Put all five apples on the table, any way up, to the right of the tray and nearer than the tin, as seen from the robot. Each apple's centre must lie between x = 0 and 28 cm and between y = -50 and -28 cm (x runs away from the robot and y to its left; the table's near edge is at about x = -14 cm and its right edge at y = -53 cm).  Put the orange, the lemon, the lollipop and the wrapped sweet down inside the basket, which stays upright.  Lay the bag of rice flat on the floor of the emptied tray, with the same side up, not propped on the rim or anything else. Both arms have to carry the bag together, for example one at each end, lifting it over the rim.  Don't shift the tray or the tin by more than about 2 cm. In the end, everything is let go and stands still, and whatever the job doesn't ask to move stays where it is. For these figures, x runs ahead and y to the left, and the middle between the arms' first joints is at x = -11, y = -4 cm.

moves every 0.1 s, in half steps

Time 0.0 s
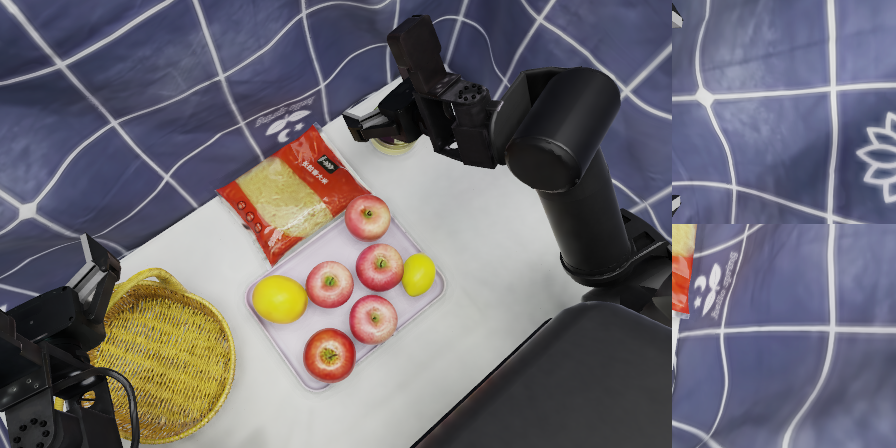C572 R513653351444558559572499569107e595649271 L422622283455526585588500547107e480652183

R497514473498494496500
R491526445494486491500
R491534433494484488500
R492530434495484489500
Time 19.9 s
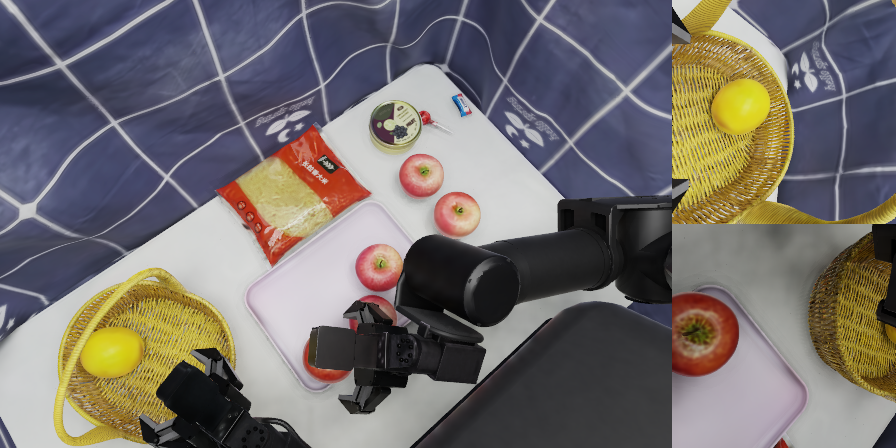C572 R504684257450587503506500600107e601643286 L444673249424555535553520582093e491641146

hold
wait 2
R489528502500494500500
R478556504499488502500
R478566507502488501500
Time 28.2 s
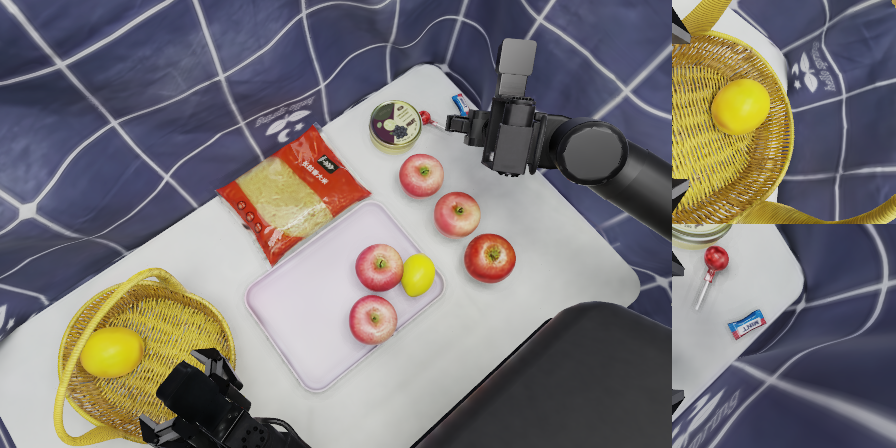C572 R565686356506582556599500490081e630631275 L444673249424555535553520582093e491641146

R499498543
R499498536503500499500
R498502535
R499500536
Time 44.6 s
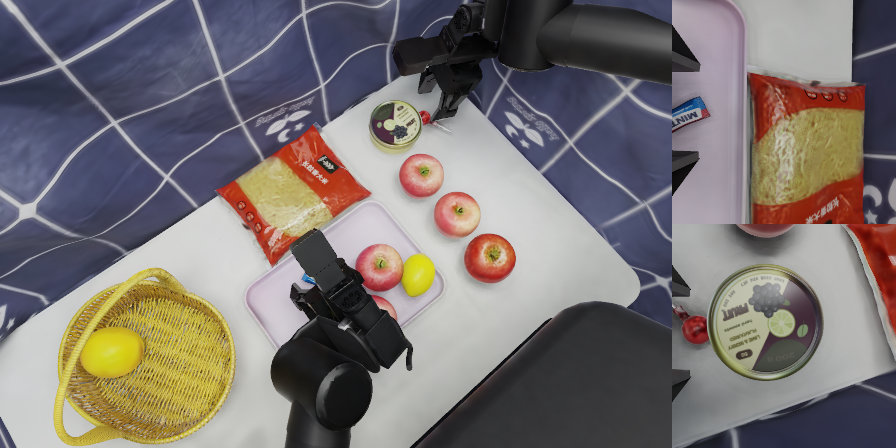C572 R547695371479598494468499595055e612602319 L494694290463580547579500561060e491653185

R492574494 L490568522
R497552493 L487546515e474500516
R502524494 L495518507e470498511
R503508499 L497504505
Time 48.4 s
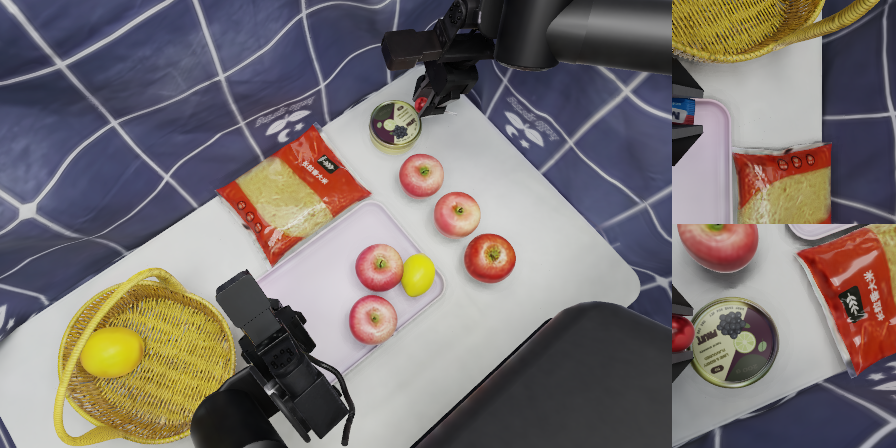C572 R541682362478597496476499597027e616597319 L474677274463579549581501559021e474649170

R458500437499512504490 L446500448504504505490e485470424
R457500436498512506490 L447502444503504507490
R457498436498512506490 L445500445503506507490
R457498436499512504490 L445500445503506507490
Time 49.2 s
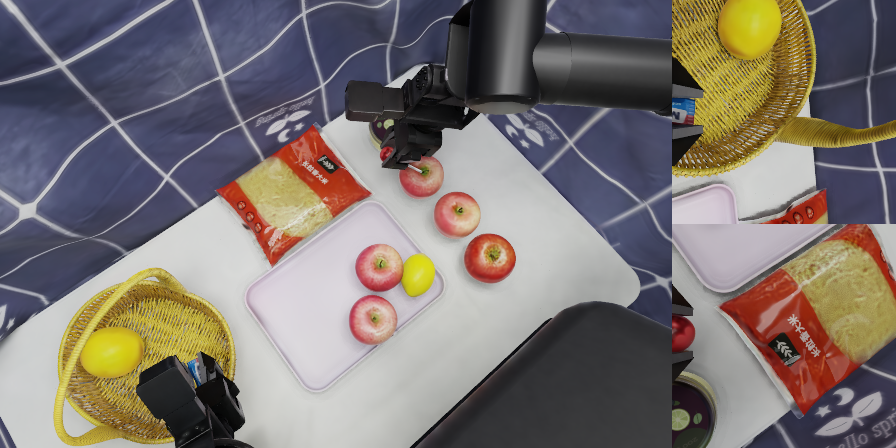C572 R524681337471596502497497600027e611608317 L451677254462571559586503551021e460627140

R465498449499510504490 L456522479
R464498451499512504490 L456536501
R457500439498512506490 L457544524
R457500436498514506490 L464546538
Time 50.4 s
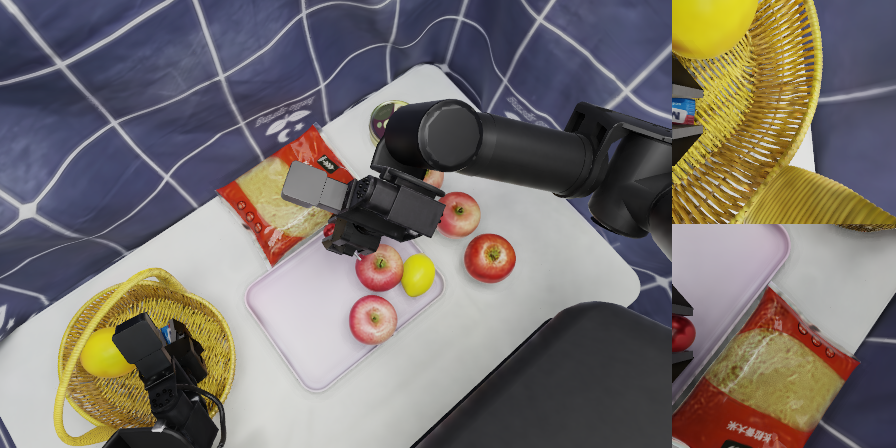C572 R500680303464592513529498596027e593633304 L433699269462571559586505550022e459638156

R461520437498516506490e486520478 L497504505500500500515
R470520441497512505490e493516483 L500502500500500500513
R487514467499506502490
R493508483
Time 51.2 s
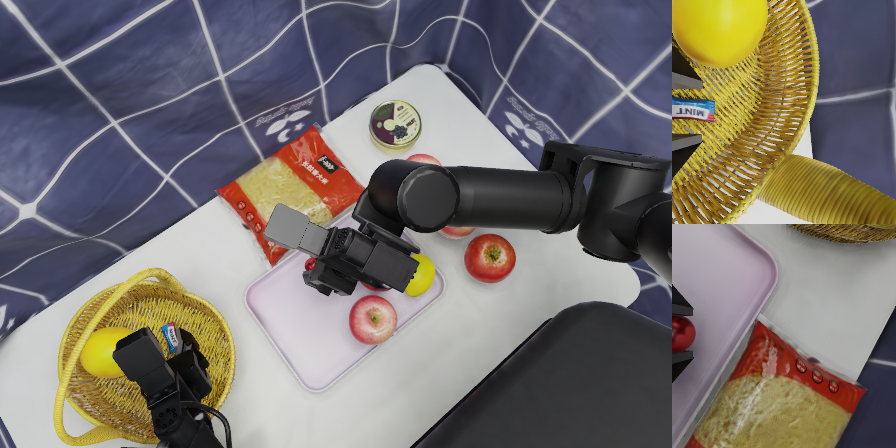C572 R494689292462591515536499593027e590638298 L438693263461571559586505550035e459633149

R498530489 L521470466e513482463
R496538495 L527458458
R500546493 L530452450
R500532493 L519468465
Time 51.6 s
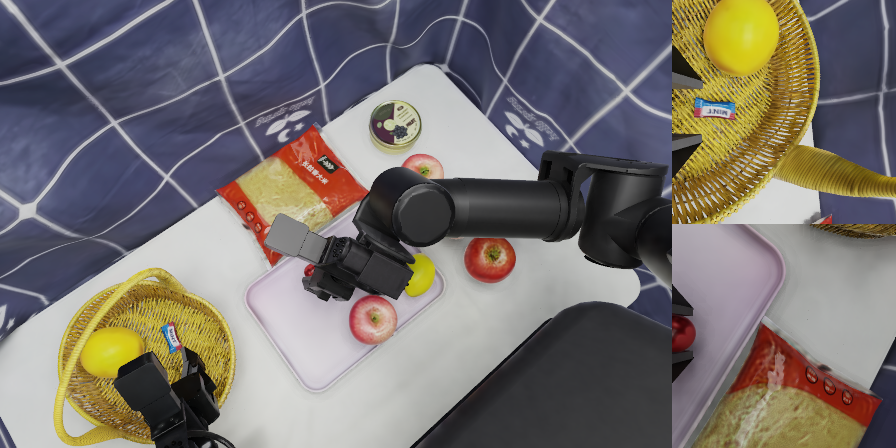C572 R493696291462591515536500593027e591639296 L443685256462571559586505550035e461628141

R502522494 L520468468
R499520497 L526458459
R499522497 L527456458
R499520497 L515478474
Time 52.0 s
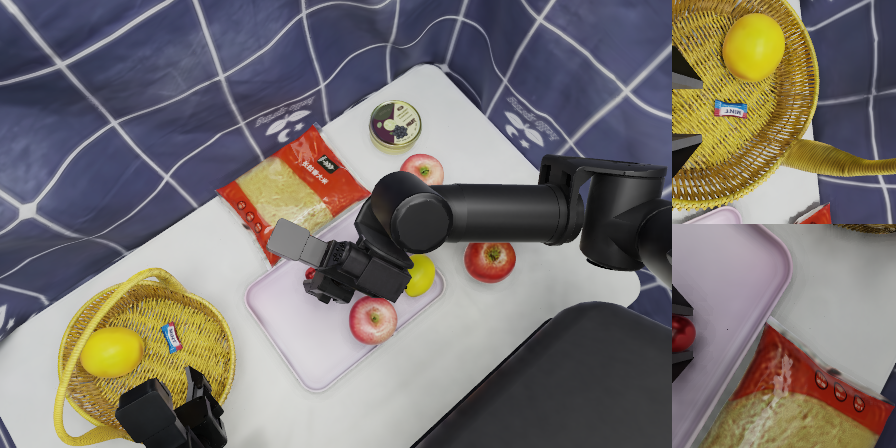C572 R493700291463592515536500593027e591640295 L447677249462571559586505550035e461621134

R499516497 L504494491
R501510496500502500526
R499504497500502500526
R507472493500500500540
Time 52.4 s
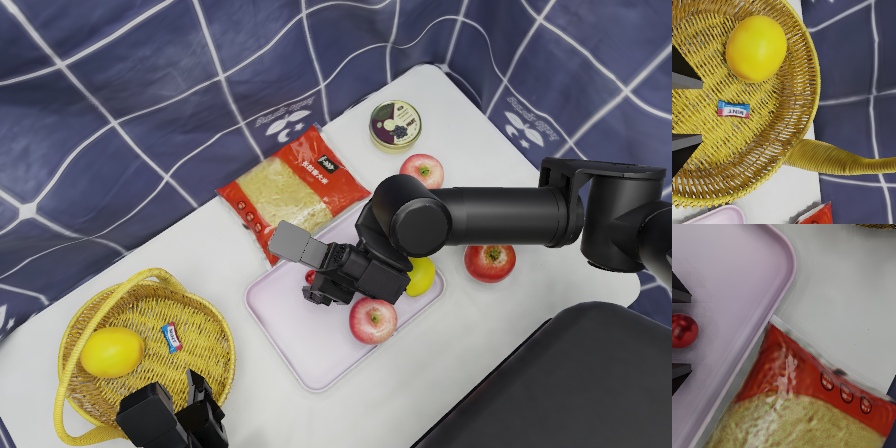C572 R494702291463592515537499593046e591640295 L448677248462571559586505550035e461620134

R514442490500500500540
R515430493499500502540
R511452498499500502534
R521462490502488501521
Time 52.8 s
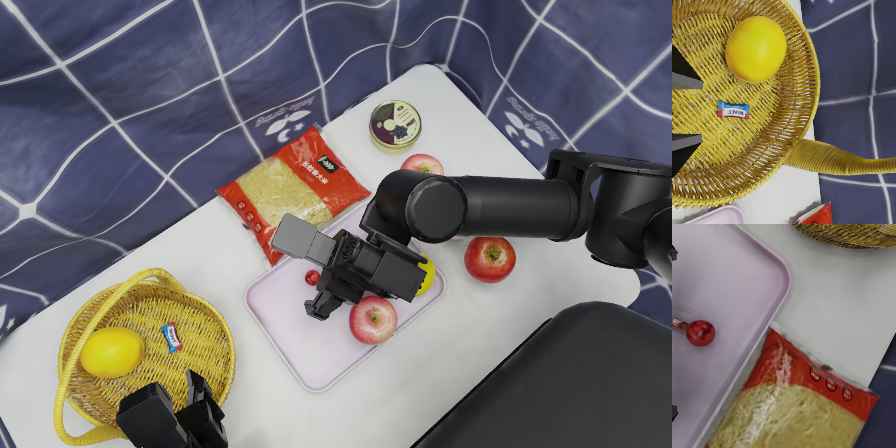C572 R497690288462592514534500594101e593639297 L447677248461571559586505550035e461620134

R535460481501474498510
R531468483500466500500
R524482490502464501500
R524492490503464499500
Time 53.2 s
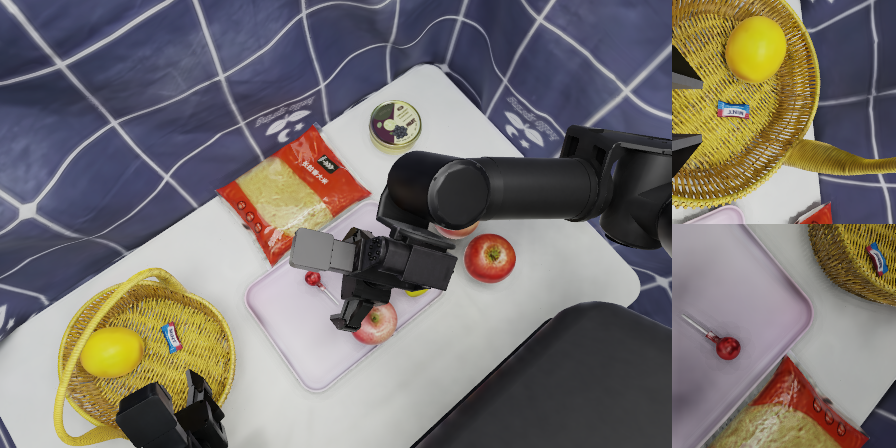C572 R504685284461592504510500599107e597634302 L447677248461571559586505550035e461620134

R526496487501462498500e511458544
R529498483501462498500e512450550
R530498489503462499500
R530498482503462499500
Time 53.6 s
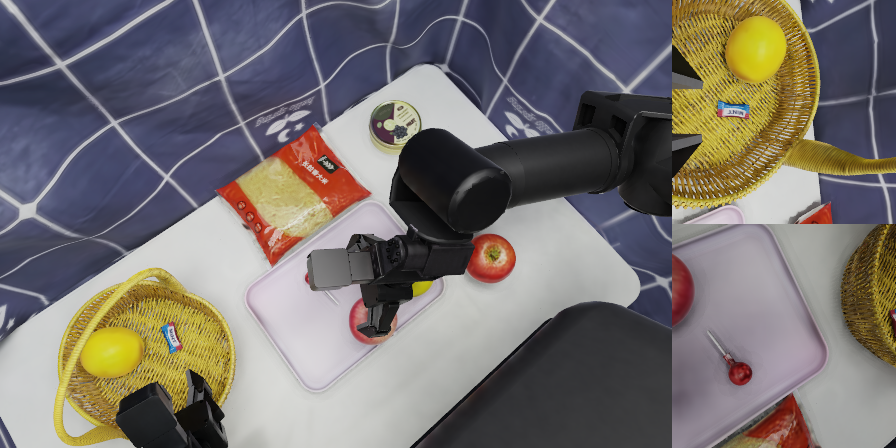C572 R510685280462592493482500598107e599625310 L447677248461571559586505550035e461620134

R530498482503462499500
R528498480501462498500e506444541
R525498485501468498500e503444541
R519500494503476499500
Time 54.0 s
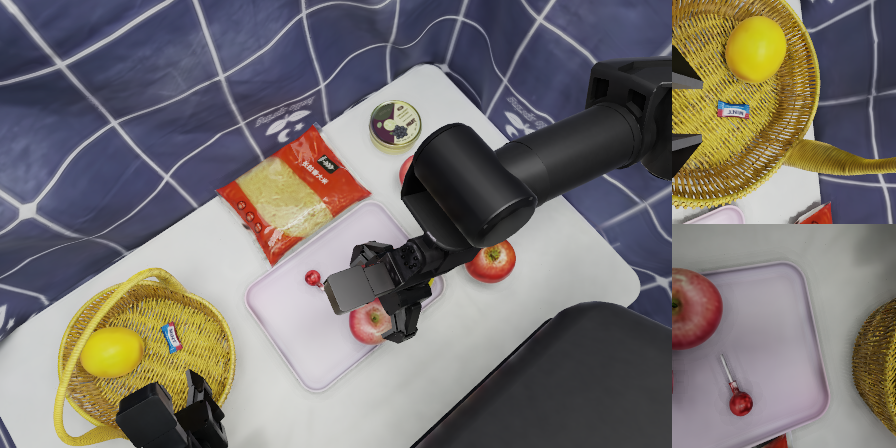C572 R515684277466593484458500591107e601617316 L447677248461571559586505550035e461620134

R516500491503482499500
R514500490500484500500
R511500491500484500500
R513500495501484498500
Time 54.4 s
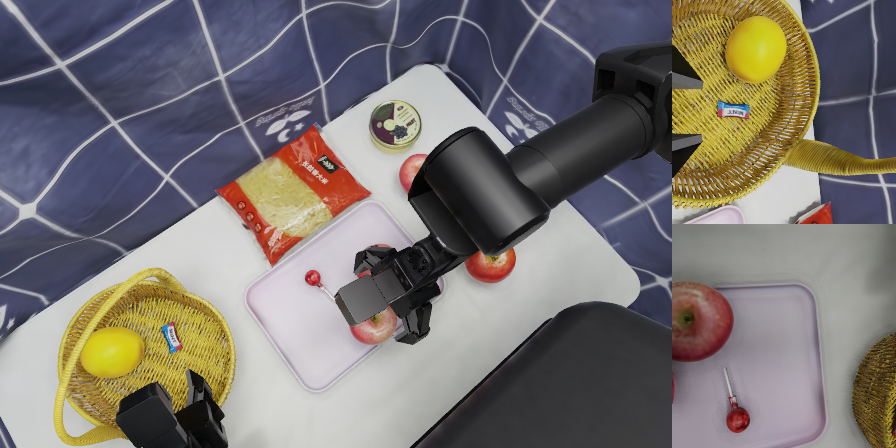C572 R518685275469593480448500585107e602612318 L447677248461571559586505550035e461620134

R510498492500486500500e497474515
R508500496500488500500e498476513
R508500498500490500500
hold
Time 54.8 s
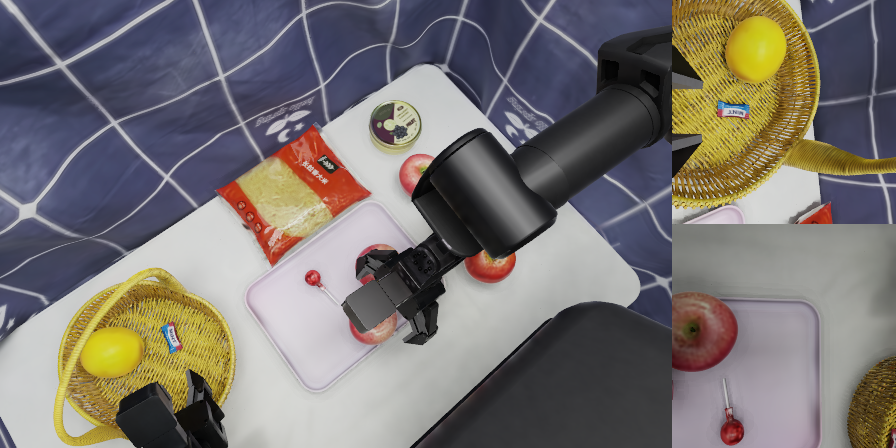C572 R520684274470593478441501581107e602609320 L447677248461571559586505550035e461620134

Le493494500
Le493494500
hold
hold
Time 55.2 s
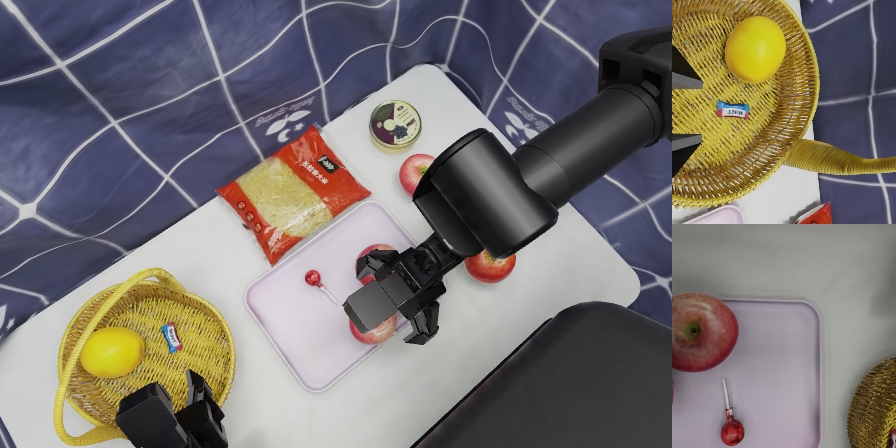C572 R520684274470593477441501581107e601609320 L447677248461571559586505550035e460620134

hold
R493530495502494501500
R487558491502488501500
R491570484499486497500
R490570486499492497500
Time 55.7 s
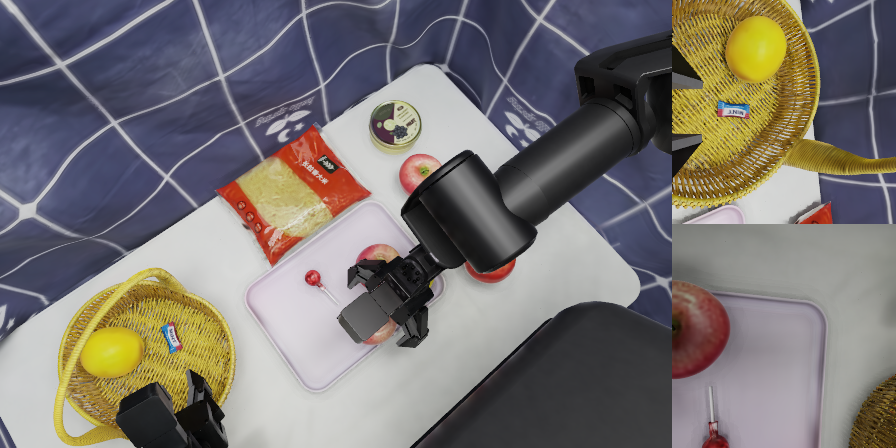C572 R517693273471593476436499576107e598611320 L447677248462571559586505550035e460620134

R490572486
R496548488
R503520492498500499460
R498502499500500500460
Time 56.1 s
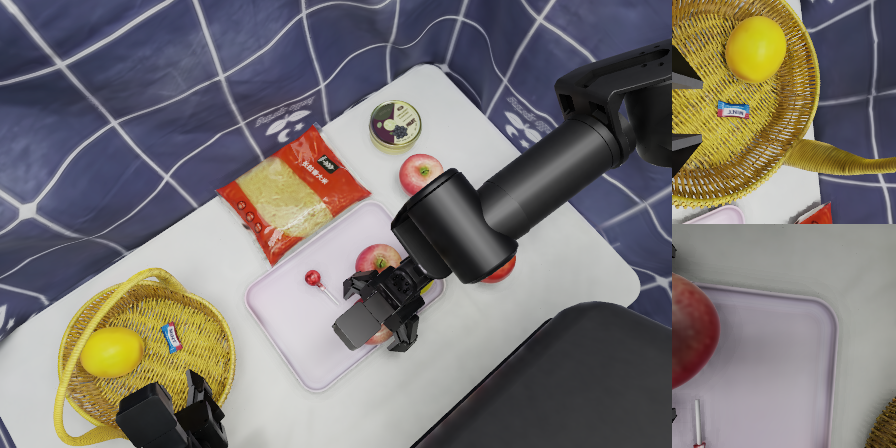C572 R516702271471593476435500576099e595615319 L447677248461571559586505550035e460620134

R501502498500500500462
R501500498500500500481
R499454497500500500484
R501408498500500500485
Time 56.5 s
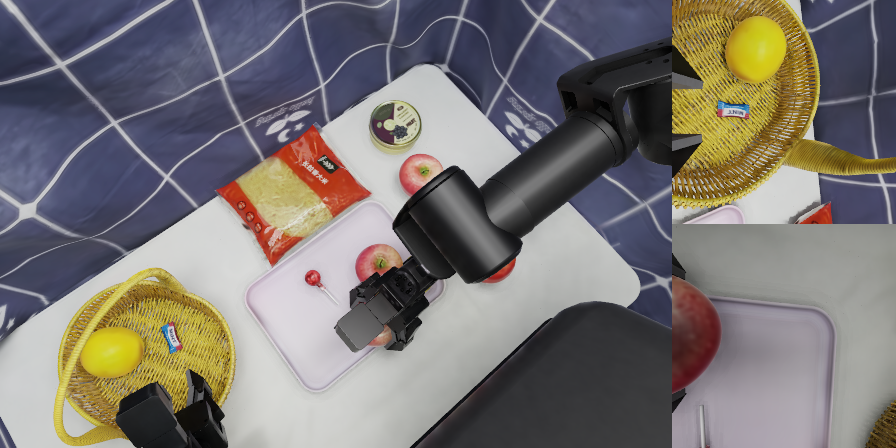C572 R517697270473593475435501576077e597612319 L447677248461571559586505550035e460620134

R516406530502500504485
R544430559
R560446568
R557448561e592434486
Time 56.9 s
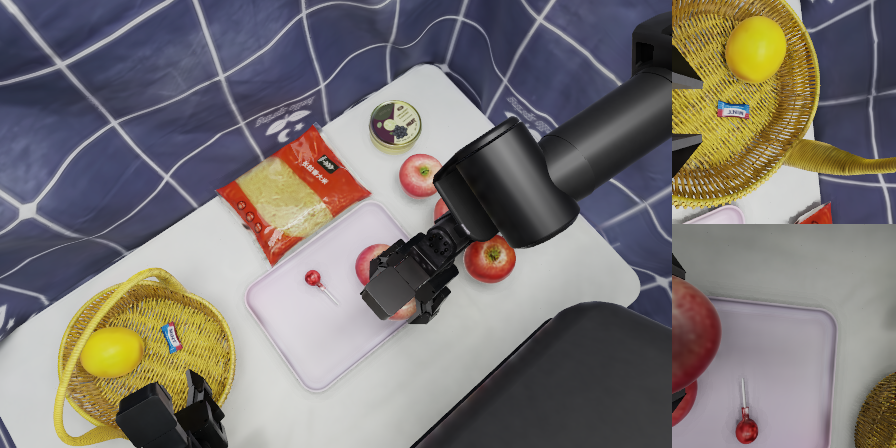C572 R526683280472593475435500576077e609601321 L447677248461571559586505550035e460620134

R531470536e555466487
R508490513
hold
hold
hold
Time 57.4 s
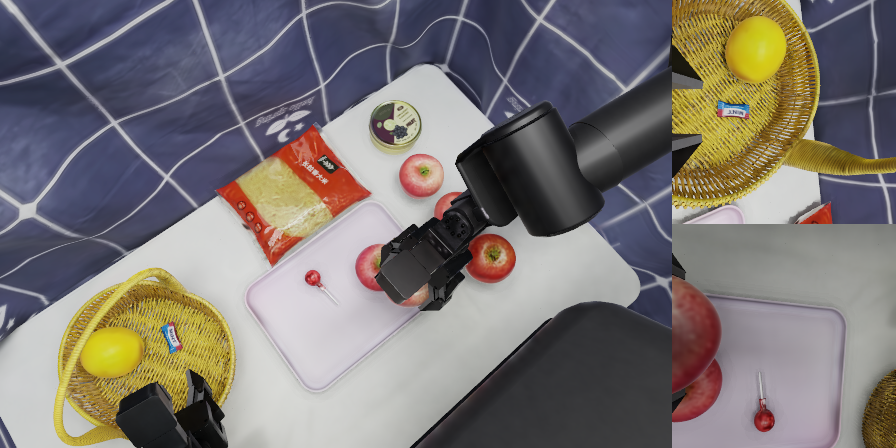C572 R529680283472593476435500576077e615597320 L447677248461571559586505550035e460621134

R505500513501516503490 L522504518498500499540
R513500526501532503490 L545508536498500496540
R520500531502538501490 L560508546499502494533
R517500531502538501490 L559508548498502496515
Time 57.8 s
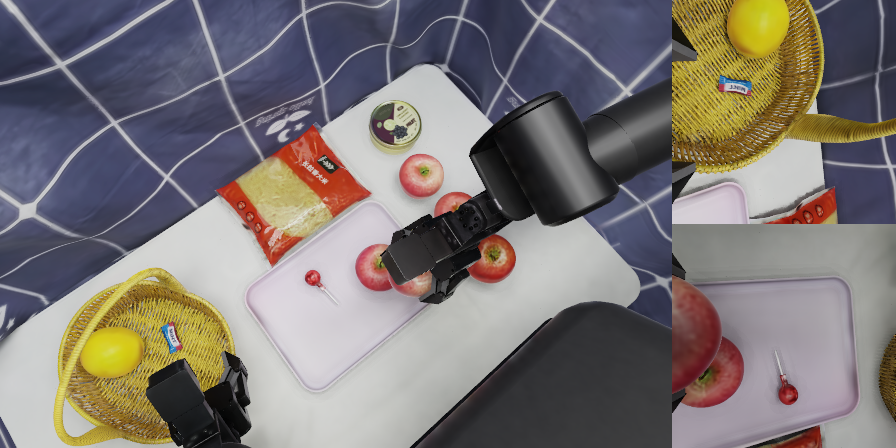C572 R531680288465592484453498588077e620596317 L456679254462573557586505550076e463629141

R517502531502538501490 L559508548498500496506
R518502534502540501490 L559506548499500494500
R519502532501540503490 L559506548499502494500
R521502534501538503490 L559508548499502494500
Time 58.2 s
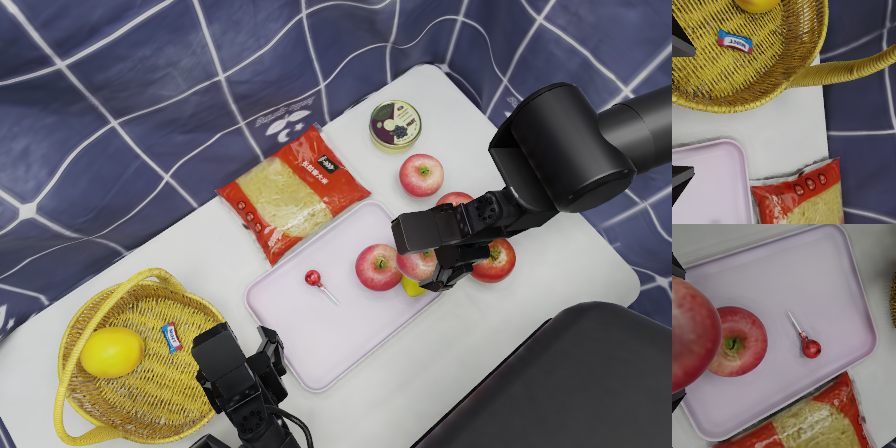C572 R534680294460592495480496598077e626593314 L467681263465575556586503551079e471641152

R522502532502538501490 L559508548496500495500e551546560
R520502531502538501490 L559508545e556542560
R520502531502538501490 L559506548499500494500
R522504532502540501490 L559510545497502493500
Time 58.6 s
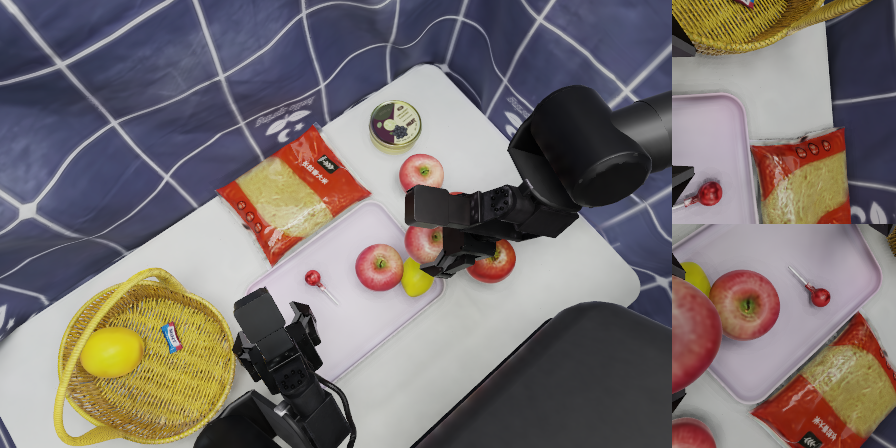C572 R538680301459591508509495599077e631590311 L479683272467577554586502551079e480649164

R522504532500538500490 L559508545496502495500
R523504530500538500490 L557508544
R523502530502538501490 L559508545498500496500
R522504528502538501490 L559510545496500495500
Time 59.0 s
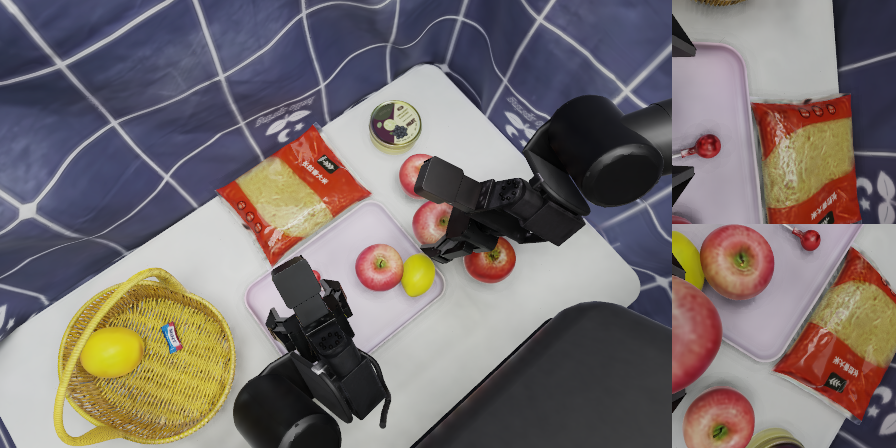C572 R541680307461590519533494594077e634588309 L489684280468579552586501551079e488652174

R519504522500530500490 L547506537
R515504513500522500490 L535504527499500497500
R517504521502528501490 L518502512
R522504525499536502490 L507500505
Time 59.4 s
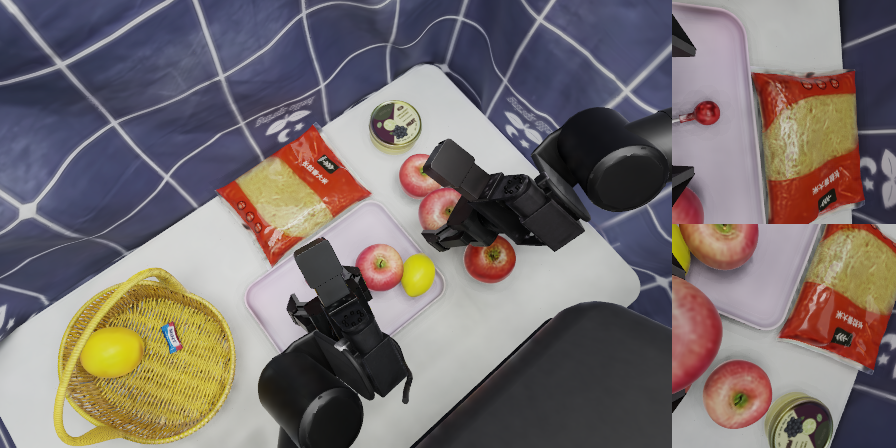C572 R544680312466589529556494583077e635587307 L496686285470581551586500551079e492653180

R524504529499538502490 Le485500504
R522504528502538501490 Le482500505
R522504528502538501490
R521506526499538502490
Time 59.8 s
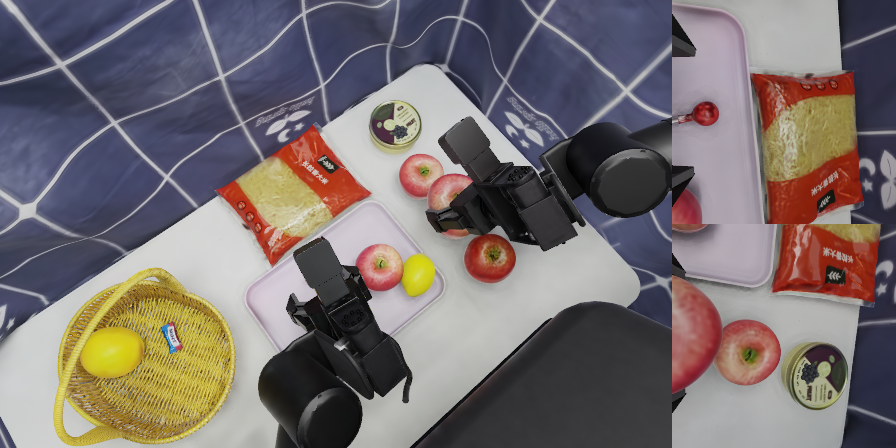C572 R548680318473589538575495566077e636587307 L496685285470580551586500551079e491653181

R521504526499538502490
R519504525502538501490
R519504525502538501490
R517506524499538502490 Le482500505
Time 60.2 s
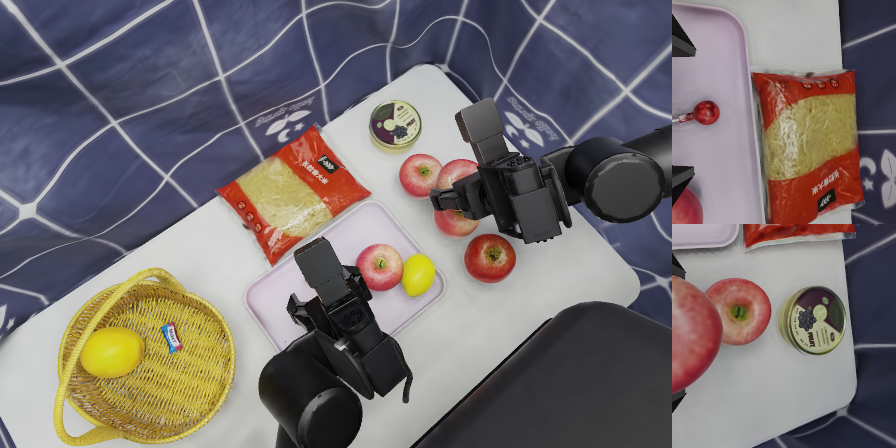C572 R552680325484588545591495542077e636589307 L496685285470580551586500551079e491653181

R519504525499538502490 Le482500505
R518504527501536503490
R518504527501536503490
R519504525501538503490
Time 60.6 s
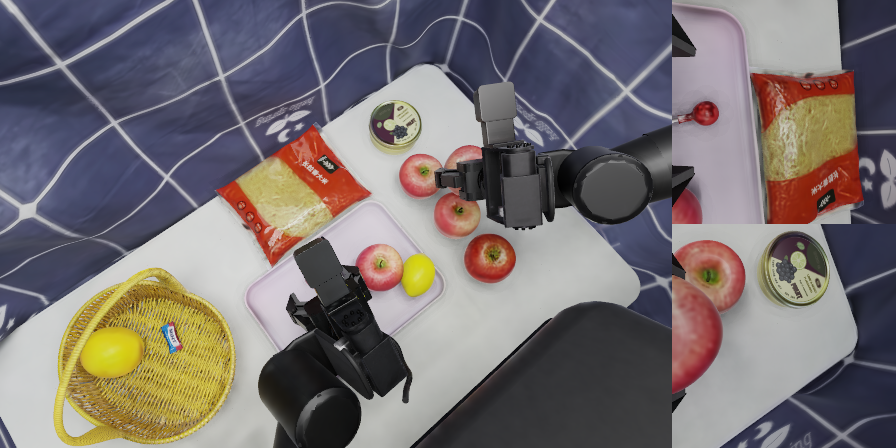C572 R556680331496587548599497515077e634592308 L496685285470580551586500551079e489653181

R516504526502538501490e491532499
R515506525502538501490e488536499
R515512520501538503490
R515514520501538503490
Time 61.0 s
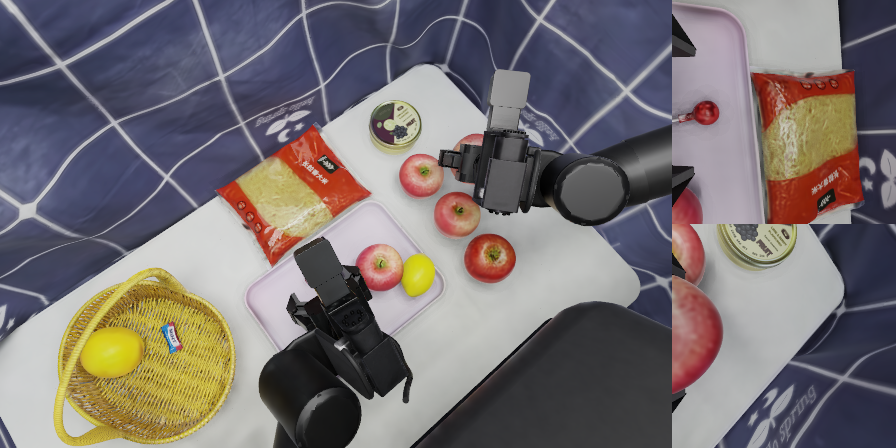C572 R560681337510587549598499483077e631599308 L496685285470580551586500551079e488653181

R512516521501538503490
R512516521501538503490
R515534527501524503490 Le488500504
R518552534499510502490 Le488500504
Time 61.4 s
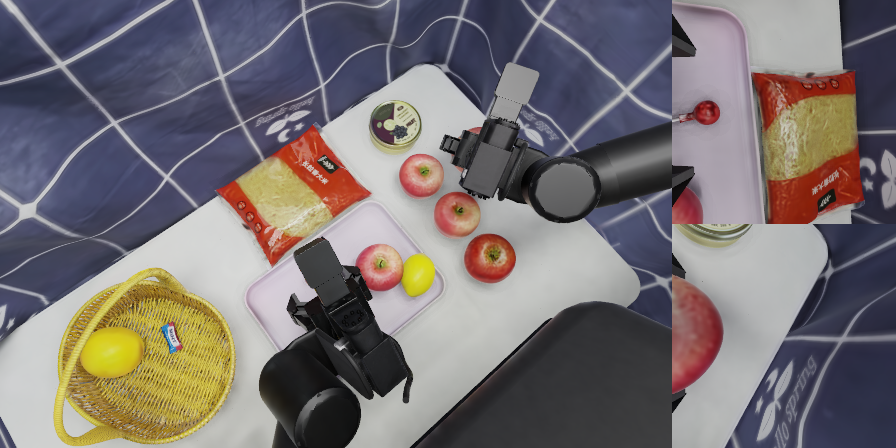C572 R563686343518587546593501462077e628604308 L496685285470581551586499551079e488653181

R524554531498506499490
R513528516
R505526506
R503534507
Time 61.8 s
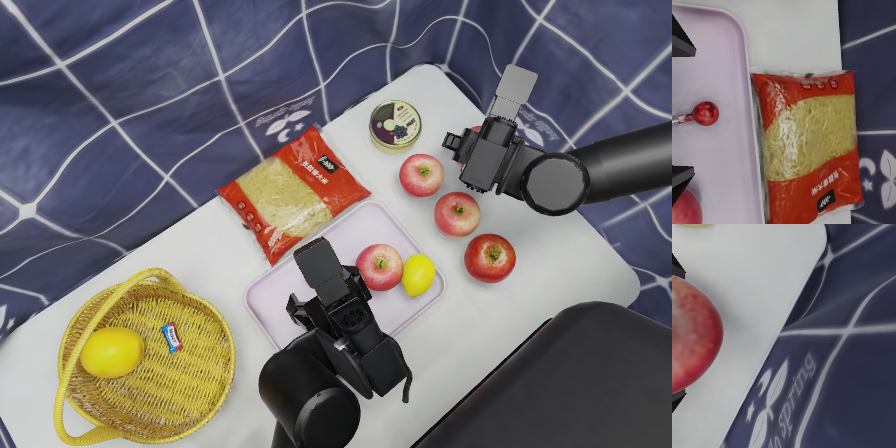C572 R566693347519587546592501461077e627606308 L496685285470580551586500551079e487653181

R507538505
R505530503
R504524501
R503520499
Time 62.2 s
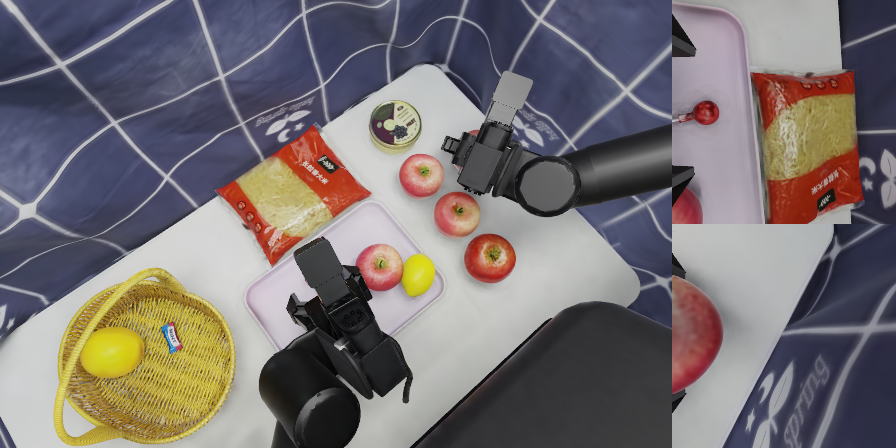C572 R566698348519587546592501460077e626608308 L496685285470580551586500551079e487653181

R503520499
R501512498
R501512498
R499516497
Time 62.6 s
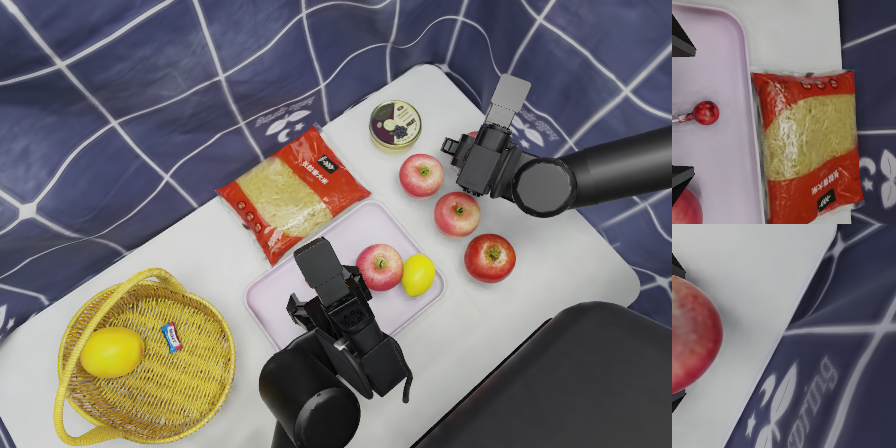C572 R567701348519587546592501460077e625610308 L496685285470580551586500551079e487653181

R501518496
R501510496498500499522
R499504497500500500522
R499502497500500500518
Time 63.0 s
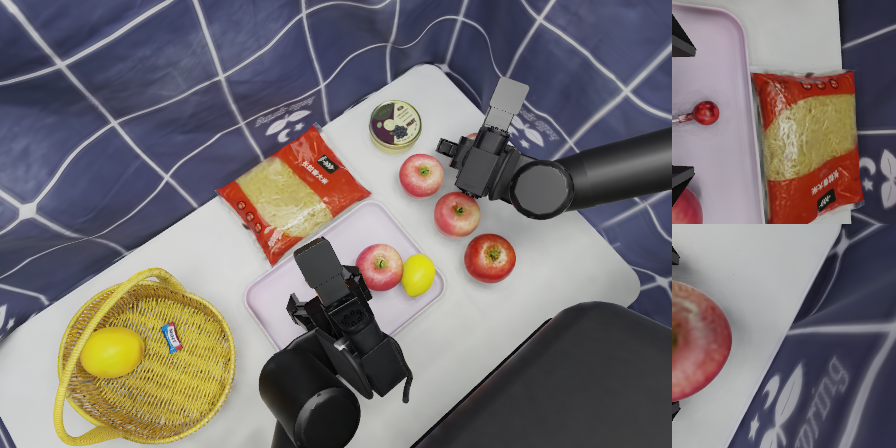C572 R567702348519587546592501460095e624610307 L496685285470580551586500551079e487653181

R499504497500500500505
R499504497
R499502497
hold
hold
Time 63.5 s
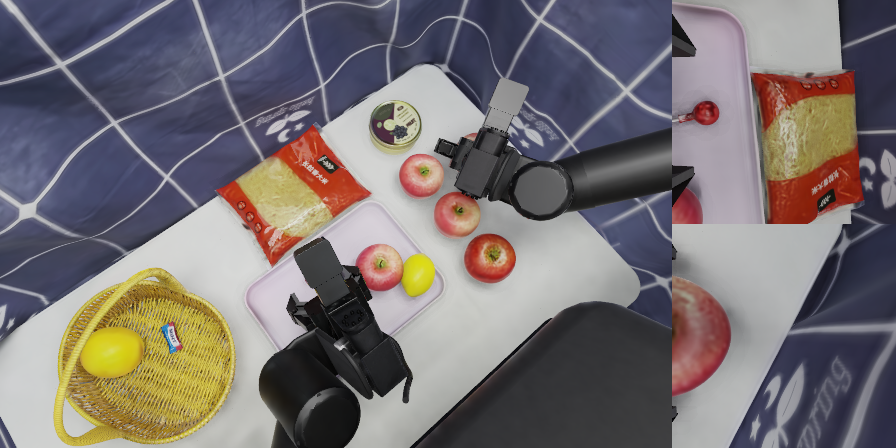C572 R567702348519587546592501460098e625610307 L496685285470580551586500551079e487653181

R498472492498500499509 L497514508500502500474
R496442485498500499509 L494528513498502499474
R491426489502498501507 L491534513497500501481
R492448494 L493524510499498502495
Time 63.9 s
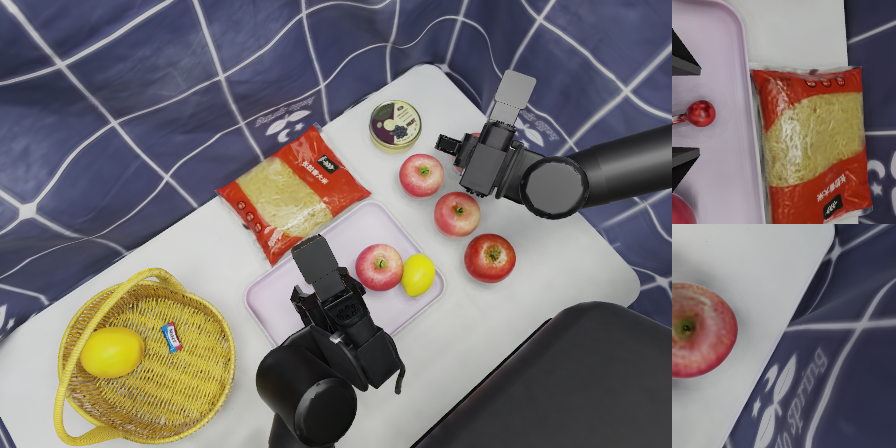C572 R566694345520587545592499461107e627607308 L495690287470581551586500550055e486653182

R485454483502494501500 L495528514
R477448470503490499500 L495538518
R480462476502490501500 L494530513
R476482469502478501500 L494530513e478498511
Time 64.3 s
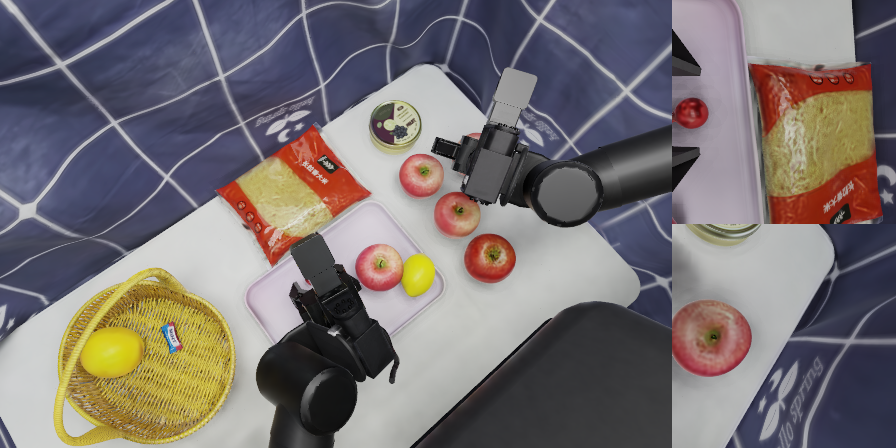C572 R563685340517587547594500466107e628604308 L494696290470581550586500551054e485653184

R467486456504466501500 L490540518e474498516
R468494451502470501500 L491536513
R477500462502478501500 L494524508
R471502458503472499500 L499510504500502500460
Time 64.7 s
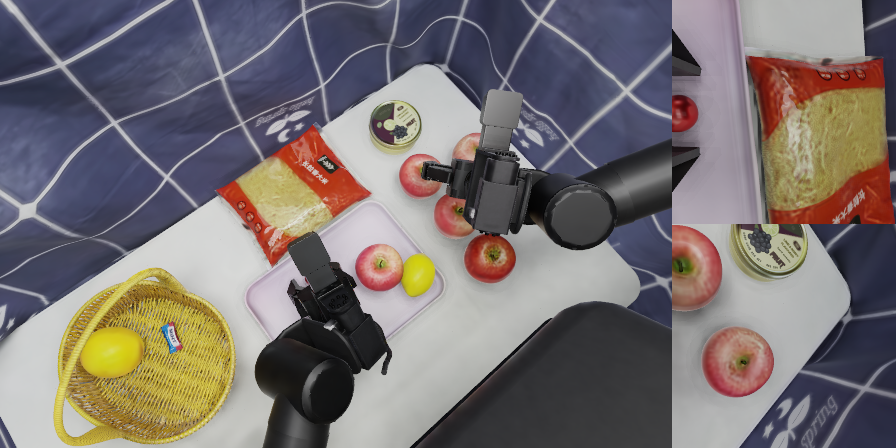C572 R556684331505585553599501489107e629604307 L492703292470581550586500551048e481653186

R463502445503466499500 L501500503500502500460
R457502439502464501500 L502498501500500500467e479496505
R459502440502464501500 L500500500500500500484e477496506
R467502453502472501500 L499500502502502501484
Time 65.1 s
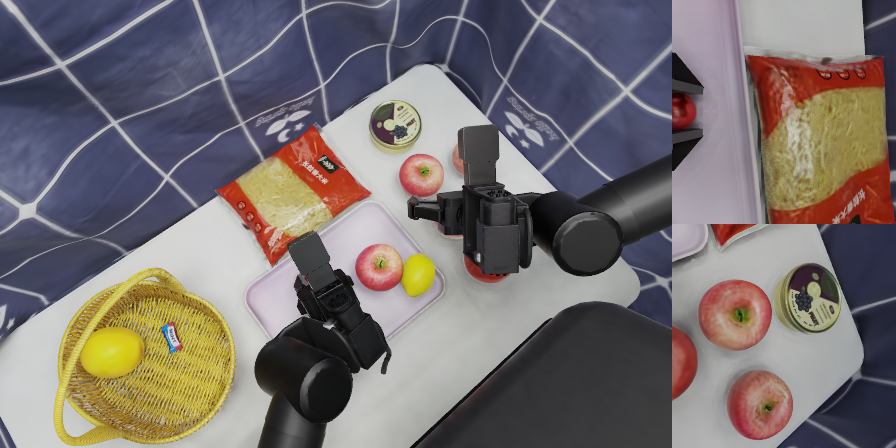C572 R548684321492584554599502512107e629606307 L492703292470581550586500551027e479652187

R476502464502480501500 L502498501500500500484
R477500467502480501500 L503470499
R475500463502476501500 L502440501
R471500461502476501500 L498422506
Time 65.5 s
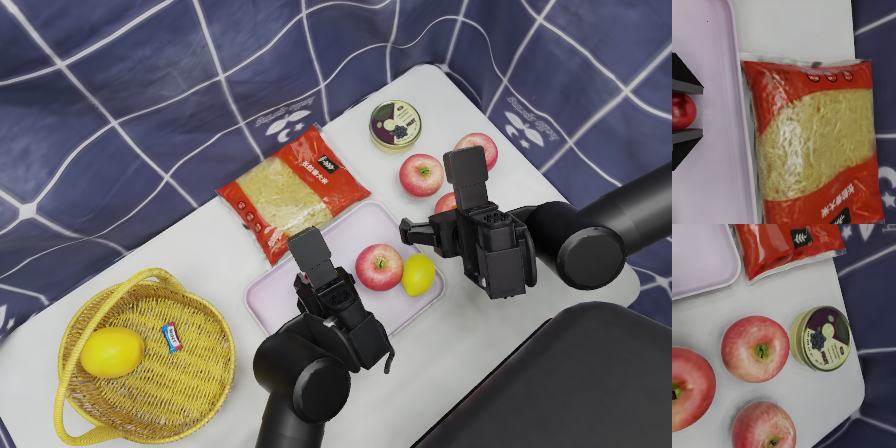C572 R542684313482582554595502530107e628608306 L493696292470582549586501551027e479652187

R483500476502486501500 L498450506
R481500475502486501500 L484462489
R476500469503478499500 L469460464
R470500460502474501500 L459454457
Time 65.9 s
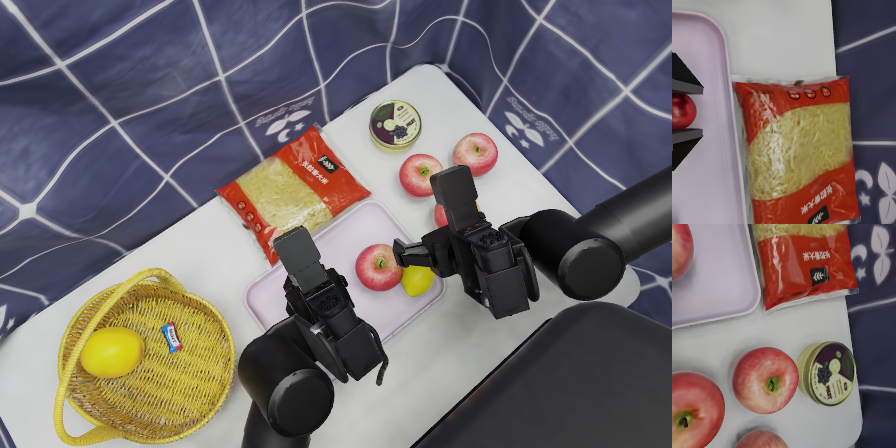C572 R538684307474582552590502543107e627609306 L489687288470581550586500551027e476652185

R470498462503476502500 L462454457
R472498463502476501500 L463454458
R472498466502478501500 L467458460
R480496479502486501500e497514493 L477472474
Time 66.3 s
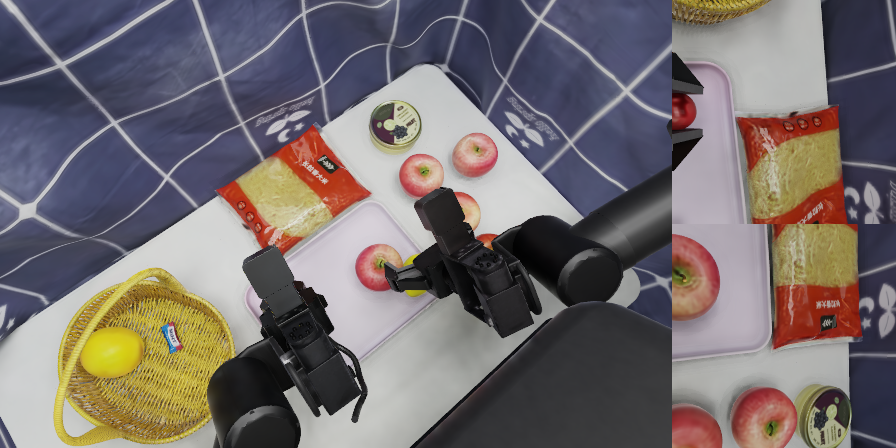C572 R533684300466581549583501556107e625611306 L482679281470581550586500551027e472650179

R481498478502486501500e498514492 L490488490e511502488
R479498474502484501500 L499498497e519504496
R480500472502484501500
R483498479502486501500
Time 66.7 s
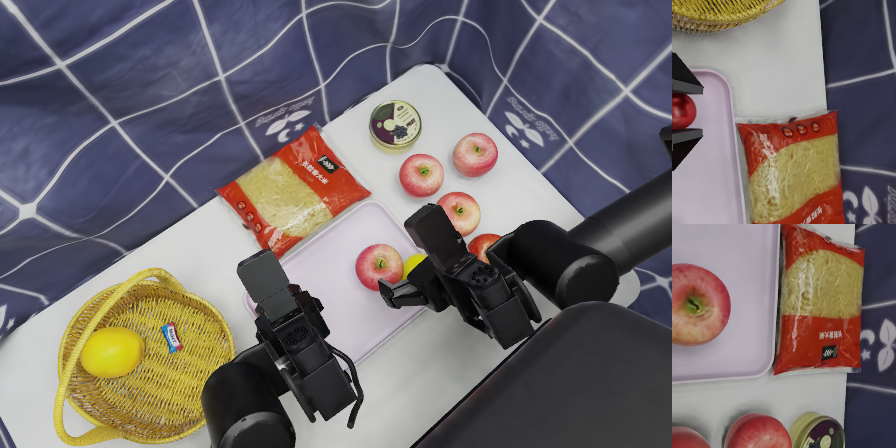C572 R529684295460580545576501565107e624614305 L481678279470581550586501551027e474651177

R487498484502490501500
R486496488502492501500
R489498488500492500500 Le513504499
R488498489502492501500 Le516504499
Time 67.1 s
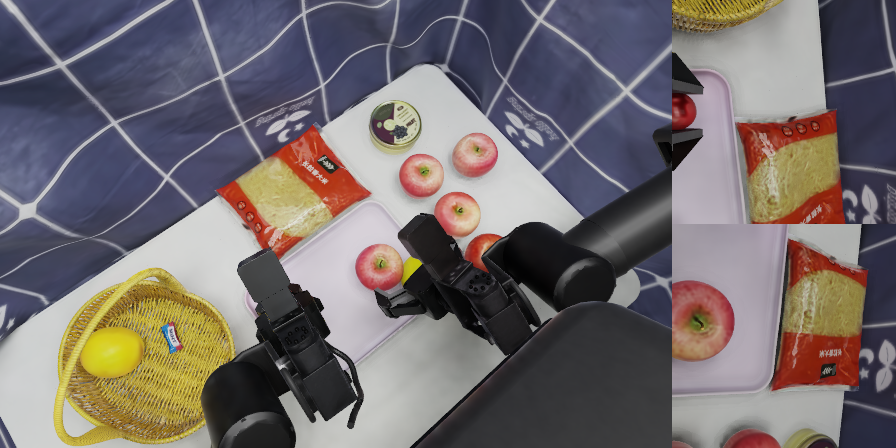C572 R527684292457579543572500570107e623615306 L481677279470581550586500551027e474651177

R488498489502492501500
R490498490500492500500
R493498495
hold
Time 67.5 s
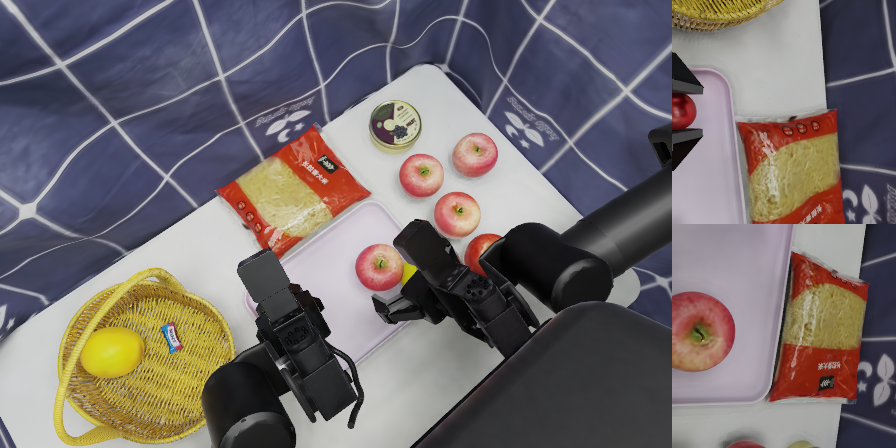C572 R525684290456579542569500573107e622615306 L481677279470581550586500551027e475651177

hold
hold
hold
hold
R490524510502494501500 L475490483506494499490
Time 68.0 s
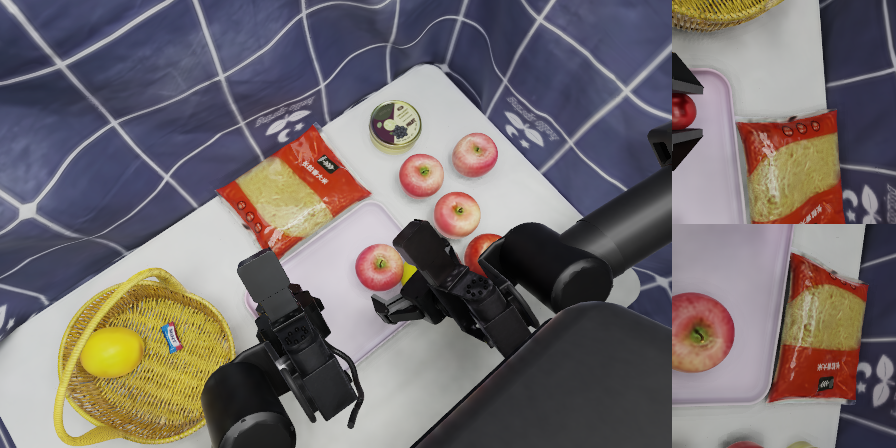C572 R525684290456579542569500573107e622615306 L481677279470581550586500551027e476651177

R482546519502490501500 L451480469509486497490
R483556527503490499500 L440478461508482498490
R480554525503494499500 L442484460512476496490e520486436
R482556522 L441492459518470495490e538484424
